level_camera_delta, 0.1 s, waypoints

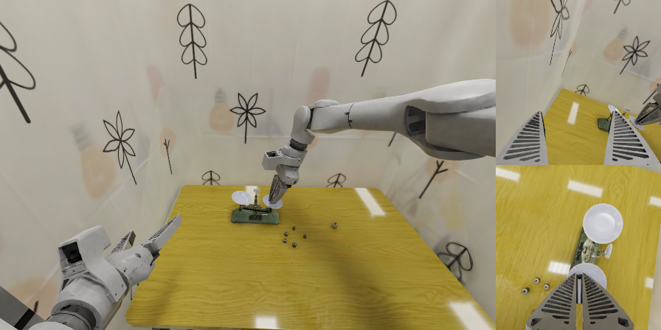R 95 532 580, -27 96 -2, -23 -5 97, 7. L -233 402 338, 0 34 94, 94 -33 12, 119. Base. Camera 643, 0 54 84, 100 0 0

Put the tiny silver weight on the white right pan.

R498500503500499501497 L500500500500500500499 B500500500
